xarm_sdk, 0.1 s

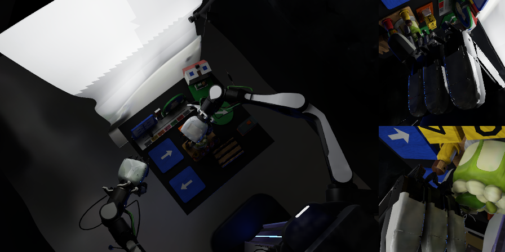R 438 -8 47, -56 3 -83, -4 -100 -1, 58, tips 39 113 69, 42 30 76, 23 74 5, 38 72 -9, 49 71 -26. L 440 271 160, -48 -39 -78, 63 -78 1, 18, tips 34 -95 73, 35 -49 74, 17 -76 7, 31 -76 -4, 42 -79 -24. Camera 215 248 1392, 21 -19 -96, -68 -74 0
right.set_servo_cartesian([437.6, -7.7, 47.2, -179.2, 34.0, -1.7])
right.set_gripper_position(522)
right.move_thumb(39.1, 112.8, 69.4)
right.move_index(41.9, 29.6, 76.1)
right.move_middle(23.1, 74.3, 4.5)
right.move_ring(38.1, 71.8, -9.5)
right.move_little(49.4, 70.5, -26.0)
left.set_servo_cartesian([440.4, 271.1, 159.7, 179.5, 38.5, 38.5])
left.set_gripper_position(162)
left.move_thumb(34.2, -94.8, 73.0)
left.move_index(34.5, -49.2, 74.2)
left.move_middle(17.2, -76.4, 7.4)
left.move_ring(31.0, -75.6, -3.7)
left.move_little(42.3, -79.5, -24.2)

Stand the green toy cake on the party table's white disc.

right.set_servo_cartesian([436.2, -7.1, 44.4, -179.3, 34.6, -1.6])
right.set_gripper_position(453)
right.move_index(41.8, 29.5, 76.1)
left.set_servo_cartesian([440.2, 270.9, 159.4, 179.6, 38.4, 38.4])
left.set_gripper_position(193)
left.move_thumb(34.2, -94.6, 72.9)
left.move_index(34.5, -49.8, 73.9)
left.move_middle(17.1, -76.4, 7.4)
